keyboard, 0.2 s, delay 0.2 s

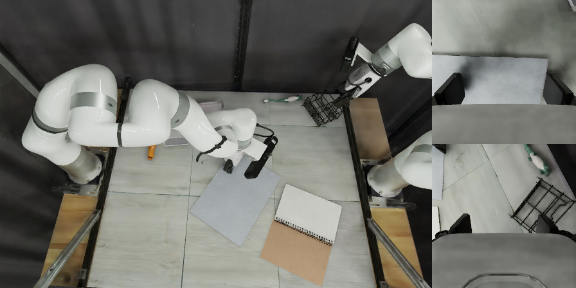R 434 803 572, -41 91 -7, 45 27 85, 89. L 81 981 402, -3 100 -5, 53 6 84, 89. Camera 984, 1 90 44, 100 -1 0

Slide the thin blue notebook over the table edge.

-
